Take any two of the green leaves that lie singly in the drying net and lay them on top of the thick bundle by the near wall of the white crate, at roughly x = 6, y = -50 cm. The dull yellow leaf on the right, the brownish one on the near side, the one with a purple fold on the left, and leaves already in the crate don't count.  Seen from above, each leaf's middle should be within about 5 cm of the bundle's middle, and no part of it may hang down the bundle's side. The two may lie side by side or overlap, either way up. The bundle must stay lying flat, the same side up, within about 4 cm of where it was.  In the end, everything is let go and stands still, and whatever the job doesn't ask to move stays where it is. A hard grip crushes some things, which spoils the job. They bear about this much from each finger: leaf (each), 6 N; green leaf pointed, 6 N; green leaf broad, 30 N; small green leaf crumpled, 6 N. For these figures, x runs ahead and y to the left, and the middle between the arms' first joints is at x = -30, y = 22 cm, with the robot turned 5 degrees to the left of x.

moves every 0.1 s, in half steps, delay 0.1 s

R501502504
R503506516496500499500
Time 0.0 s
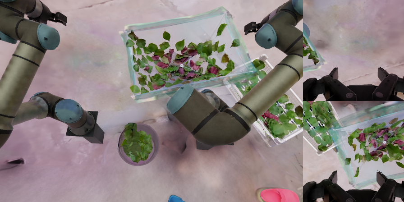C566 R627672415505589546400501508087 L387670431502588548400499506088

R507514533493498498500
R507522557489498498500
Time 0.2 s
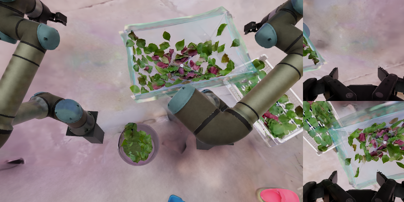C566 R627673417505590544400502508087 L387670431502588548400499506088

R503534579488498496500
R495546603485498494500
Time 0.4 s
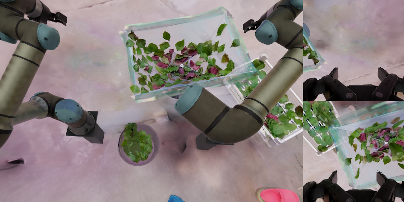C566 R628676424506591540400503507087 L387670431502588548400499506088

R480558623486496490500
R458572643485496486500
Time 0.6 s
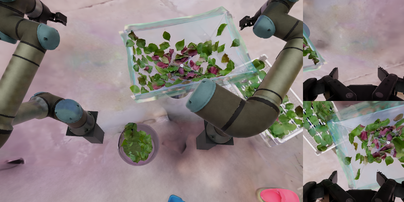C566 R627681434508593536400506506087 L387670431502588548400499506088

R430586656488496483500
R399602663492498482500
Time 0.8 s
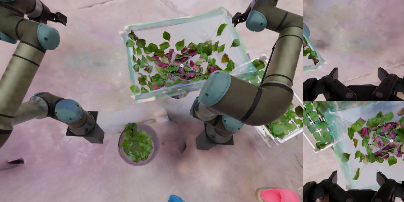C566 R621689449512594532401511504087 L387670431502588548400499506088

R367614661497496480500
R334626653501496478500
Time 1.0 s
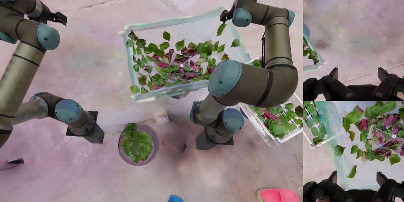C566 R610699464518594530402518503087 L387670431502588548400499506088

R307634635505496477500
R288638610509496478500
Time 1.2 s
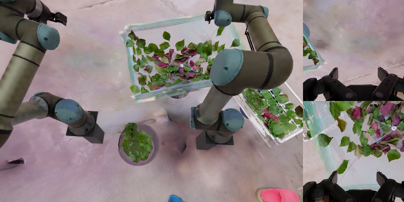C566 R593712477524592532403525502087 L387670431502588548400499506088

R278638581513496481500
R281632551515494482500
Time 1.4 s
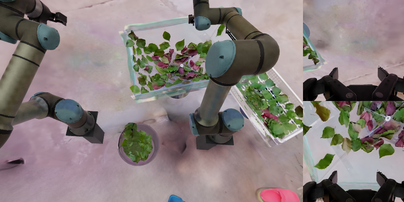C566 R572724485530589536405531502087 L387670431502588548400499506088

R293624525516494486500
R316610505515494489500
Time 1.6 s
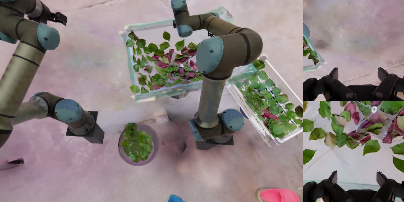C566 R553736488534585541407536501087 L387670431502588548400499506088

R348592494515496493500
R386570488511496494500
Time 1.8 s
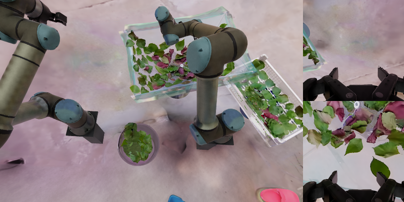C566 R538745488535582545408539502087 L387670431502588548400499506088

R429542490507498496500
R469518496
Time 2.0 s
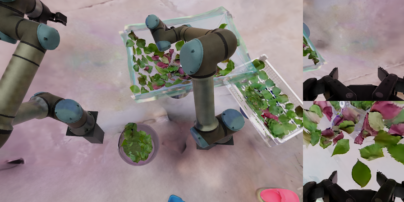C566 R530750486536580547408540502087 L387670431502588548400499506088

R492504501
hold
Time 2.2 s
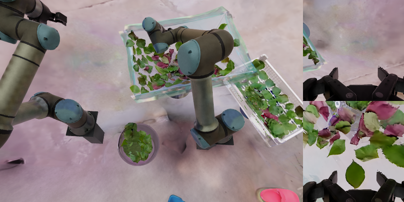C566 R529751486536580548409540502087 L387670431502588548400499506088

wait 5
R505510509
R518532523503500501500
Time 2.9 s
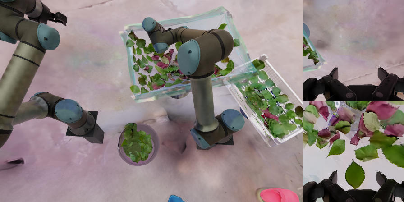C566 R529751487536580548409540502087 L387670431502588548400499506088

R524542528
R516528516
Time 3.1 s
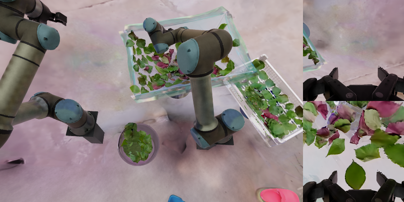C566 R532755490536580549408540503087 L387670431502588548400499506088

R505510503
hold
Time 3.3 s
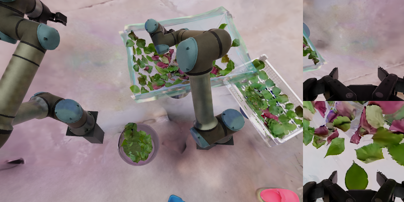C566 R532756490536580549408540503087 L387670431502588548400499506088

hold
hold
R501502497500500500460
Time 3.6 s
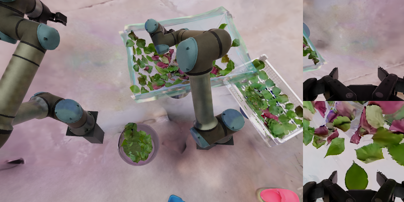C566 R532756490536580549408540503087 L387670431502588548400499506088

R499500498500500500460
R500500500500500500460
